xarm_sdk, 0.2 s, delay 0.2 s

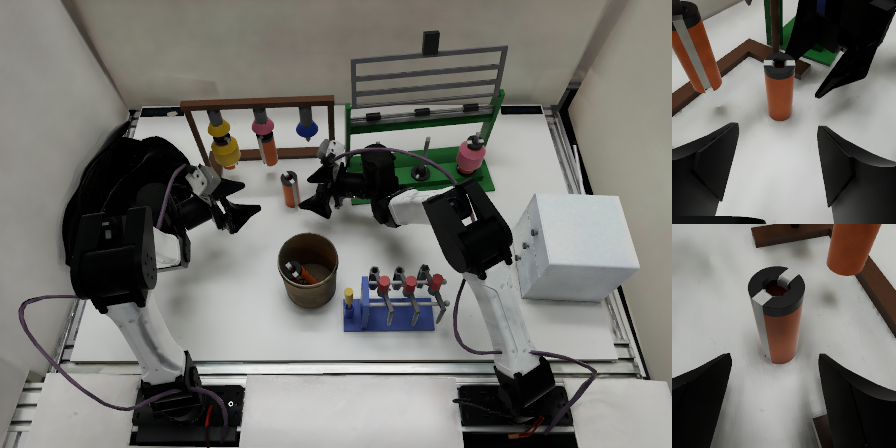R 460 95 60, 23 96 -16, 97 -23 0, 71. L 410 221 114, 58 -82 -3, -82 -58 -1, 68. Camera -178 14 954, 52 1 -85, 0 -100 -2
right.set_servo_cartesian([459.8, 95.0, 59.8, -179.4, -80.7, 76.1])
right.set_gripper_position(718)
left.set_servo_cartesian([409.8, 220.8, 114.0, -171.2, -88.0, -63.6])
left.set_gripper_position(688)

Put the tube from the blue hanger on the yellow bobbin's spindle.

right.set_servo_cartesian([469.9, 113.4, 58.5, -176.9, -80.9, 72.2])
right.set_gripper_position(701)
left.set_servo_cartesian([409.9, 220.9, 113.8, -173.2, -88.0, -61.5])
